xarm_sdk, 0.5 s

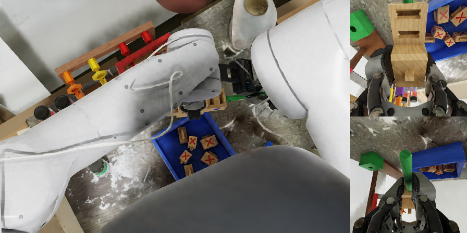R 340 -242 118, 15 46 -88, -96 27 -2, 11. L 374 -110 135, 1 -4 -100, -97 26 -2, 45. Camera 181 7 1022, 19 -8 -98, -38 -92 0
right.set_servo_cartesian([340.3, -241.6, 118.5, -178.4, 28.8, -104.9])
right.set_gripper_position(76)
left.set_servo_cartesian([374.0, -109.7, 135.5, -178.6, -1.8, -105.2])
left.set_gripper_position(315)

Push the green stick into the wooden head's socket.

right.set_servo_cartesian([342.3, -231.2, 119.6, -178.4, 28.9, -104.7])
right.set_gripper_position(0)
left.set_servo_cartesian([373.9, -109.8, 135.5, -178.6, -1.8, -105.2])
left.set_gripper_position(0)
